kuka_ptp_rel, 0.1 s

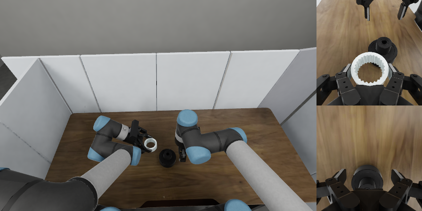R joints -171 -111 131 -110 -90 102, 293 -66 111, 0 0 -100, -100 5 0, 85. L joints -197 -94 140 -150 -138 72, 350 91 101, -6 -75 -65, -100 9 0, 64. Camera -84 60 912, 66 -3 -75, -6 -100 -1

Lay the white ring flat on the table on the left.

R: GRIP(85.0)
L: PTP_REL {A1 3.38, A2 1.54, A3 -0.42, A4 1.26, A5 -0.35, A6 2.91}
L: GRIP(24.4)
